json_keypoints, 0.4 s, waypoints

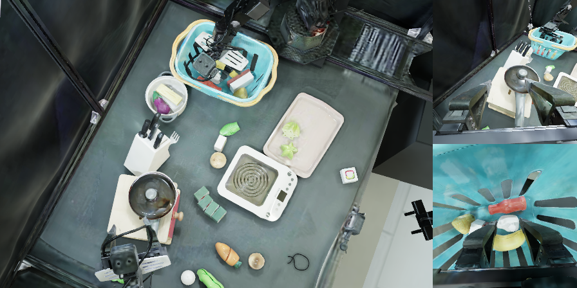R 177 -232 41, 9 35 -93, 98 -21 2, 40. L 165 247 222, 55 -75 -37, -80 -60 3, 62. Camera -47 257 1250, 11 -24 -96, -91 -41 0
{"right": {"points": [165.6, -273.8, 153.4, 147.2, -225.9, 40.8, 205.9, -238.5, 41.9]}, "left": {"points": [99.3, 337.0, 266.3, 132.0, 222.2, 223.5, 198.0, 271.2, 221.4]}}

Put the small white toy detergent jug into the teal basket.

{"right": {"points": [165.6, -273.8, 153.4, 138.5, -224.1, 40.7, 214.5, -240.4, 42.0]}, "left": {"points": [99.4, 337.1, 266.3, 132.0, 222.2, 223.4, 198.0, 271.2, 221.2]}}
